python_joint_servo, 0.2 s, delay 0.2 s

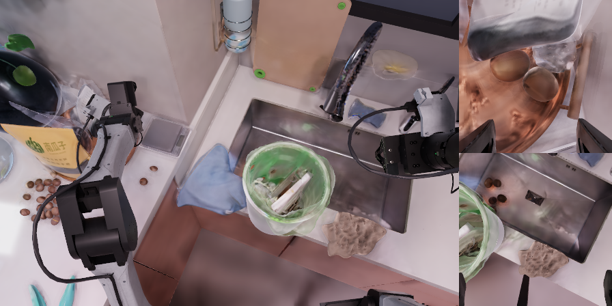R joints -12 78 98 -83 -5 -12, 283 -295 315, 45 -1 -89, 2 -100 2, 98. L joints 2 127 99 -25 -22 -52, 562 337 101, 55 39 -73, 78 -54 30, 58. Camera 54 56 842, 45 -3 -89, -10 -99 -2
right.servo_j([-0.212, 1.369, 1.718, -1.451, -0.085, -0.213])
right.gripper.move(0.098)
left.servo_j([0.041, 2.217, 1.734, -0.428, -0.381, -0.901])
left.gripper.move(0.058)

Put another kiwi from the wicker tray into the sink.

left.servo_j([0.068, 2.262, 1.815, -0.531, -0.435, -0.993])
left.gripper.move(0.059)
